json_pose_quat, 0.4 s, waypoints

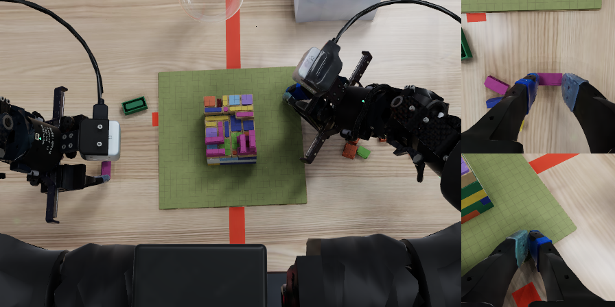R 318 -78 13, 42 67 -62, 85 -53 0, 0. L 220 167 25, 0 -49 -87, -100 2 0, 22. Camera -15 -2 849, 29 1 -96, -3 -100 -1
{"right": {"position": [0.318, -0.078, 0.013], "rotation": [0.211, -0.786, -0.437, -0.383], "gripper": 0.000}, "left": {"position": [0.220, 0.167, 0.025], "rotation": [0.180, 0.678, -0.690, 0.179], "gripper": 0.022}}

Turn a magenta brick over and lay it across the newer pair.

{"right": {"position": [0.319, -0.076, 0.015], "rotation": [0.212, -0.786, -0.437, -0.382]}, "left": {"position": [0.203, 0.195, 0.026], "rotation": [0.028, 0.696, -0.717, 0.027], "gripper": 0.012}}
